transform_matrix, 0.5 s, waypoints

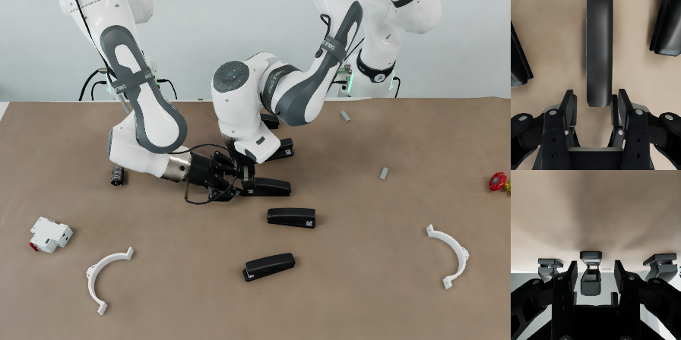R 470 -35 26, 1 85 -52, -100 2 1, 49. L 474 -17 62, -1 11 -99, 100 -2 -1, 49. Camera 1038 -34 891, -58 3 -81, 3 100 2
right matrix: -0.016 -1.000 0.010 0.470 -0.523 0.017 0.852 -0.035 -0.852 0.008 -0.523 0.026; gripper: 0.049
left matrix: 0.020 1.000 -0.012 0.474 0.993 -0.018 0.114 -0.017 0.114 -0.014 -0.993 0.062; gripper: 0.049

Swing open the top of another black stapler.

right matrix: -0.013 -1.000 0.017 0.478 -0.533 0.021 0.846 -0.024 -0.846 0.002 -0.533 0.016; gripper: 0.045
left matrix: 0.018 1.000 0.001 0.478 0.994 -0.018 0.106 -0.022 0.106 -0.001 -0.994 0.055; gripper: 0.045
